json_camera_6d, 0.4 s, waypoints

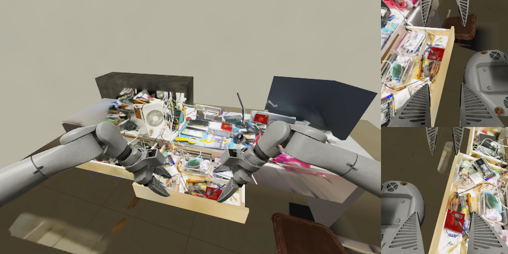R 114 244 646, -47 66 59, 0 -67 74, 119. L -97 245 647, 49 65 58, 0 66 -75, 70. Base. Camera 666, -1 -84 -54
{"right": {"position": [0.114, 0.244, 0.646], "rotation": [-0.881, -0.352, -0.317, -0.001, -0.667, 0.745], "gripper": 0.119}, "left": {"position": [-0.097, 0.245, 0.647], "rotation": [0.871, -0.368, -0.327, -0.002, 0.662, -0.749], "gripper": 0.070}, "base": [0.000, 0.000, 0.000]}

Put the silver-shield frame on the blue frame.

{"right": {"position": [0.114, 0.244, 0.646], "rotation": [-0.881, -0.352, -0.316, -0.001, -0.667, 0.745], "gripper": 0.119}, "left": {"position": [-0.097, 0.245, 0.647], "rotation": [0.871, -0.368, -0.327, -0.001, 0.663, -0.749], "gripper": 0.070}, "base": [0.019, 0.007, -0.018]}
